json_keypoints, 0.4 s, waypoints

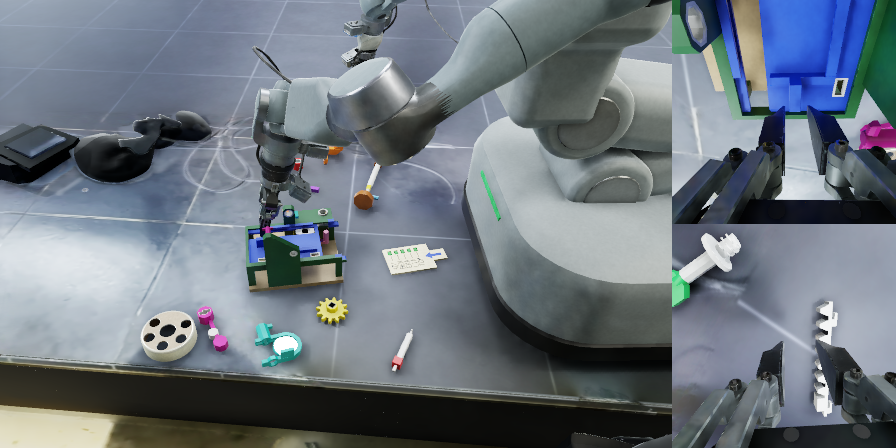R 265 -728 63, 13 -4 -99, 54 -84 11, 27. L 512 0 112, 25 3 -97, -12 99 0, 17. Camera 368 863 873, -1 -76 -65, -100 2 0
{"right": {"points": [248.8, -723.1, 182.3, 252.0, -708.6, 60.9, 277.4, -748.1, 66.0]}, "left": {"points": [482.1, -4.3, 228.0, 509.4, 18.3, 111.8, 514.0, -18.9, 111.7]}}

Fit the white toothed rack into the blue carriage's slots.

{"right": {"points": [252.7, -732.4, 174.1, 255.4, -728.1, 52.1, 278.6, -766.7, 59.8]}, "left": {"points": [482.0, -4.3, 228.0, 509.3, 18.4, 111.8, 514.0, -19.1, 111.7]}}
